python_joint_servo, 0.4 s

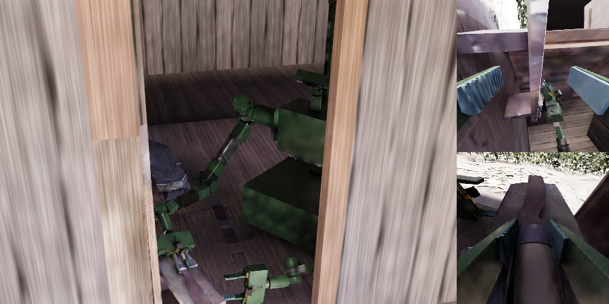R joints 143 -88 -89 -38 62 70 -86, 801 -113 164, 39 81 -44, 92 -37 13, 37. L joints -105 -86 143 -69 -52 -25 -51, 737 51 118, 83 -54 12, -13 3 99, 86. Torso joints 29. Base. Camera 2025 1117 1512, -69 -57 -44, -63 77 0
right.servo_j([2.503, -1.532, -1.547, -0.657, 1.077, 1.219, -1.506])
right.gripper.move(0.037)
left.servo_j([-1.841, -1.509, 2.496, -1.213, -0.909, -0.439, -0.890])
left.gripper.move(0.086)
torso.move(0.029)
base.move(0.000, 0.000, 0.000)

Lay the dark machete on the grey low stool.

right.servo_j([2.499, -1.532, -1.535, -0.683, 1.088, 1.242, -1.499])
right.gripper.move(0.000)
